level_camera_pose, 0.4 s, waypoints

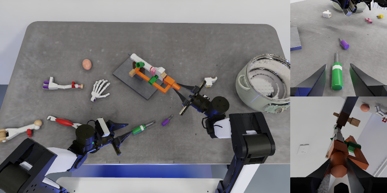R 145 783 415, -78 -1 62, -57 40 -72, 21. L -53 846 257, 85 29 44, 48 -6 -88, 33. Camera 928, 2 90 43, 100 -2 0
R536696354422499562443540428021 L487712314585529544548494412033

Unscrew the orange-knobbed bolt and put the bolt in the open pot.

R536696354422499563455571445000 L487712314585529544548494413033
